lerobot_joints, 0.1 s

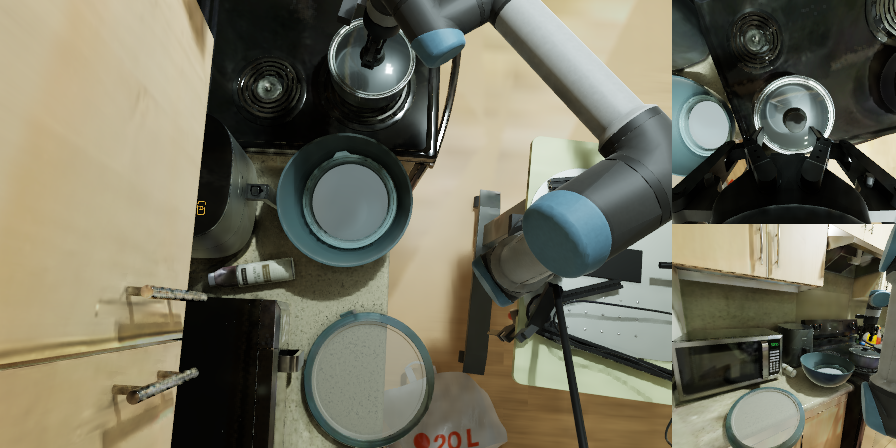R joints -233 -85 98 -107 -86 -40, 444 -334 238, 8 0 -100, -21 -98 -1, 69. Camera 459 216 1325, 2 -16 -99, -99 -11 0
{"j1.pos": -232.6, "j2.pos": -84.6, "j3.pos": 98.3, "j4.pos": -106.9, "j5.pos": -86.3, "j6.pos": -40.2, "grip.pos": 81}

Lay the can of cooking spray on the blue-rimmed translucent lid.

{"j1.pos": -232.6, "j2.pos": -84.9, "j3.pos": 98.2, "j4.pos": -106.7, "j5.pos": -86.4, "j6.pos": -40.1, "grip.pos": 82}
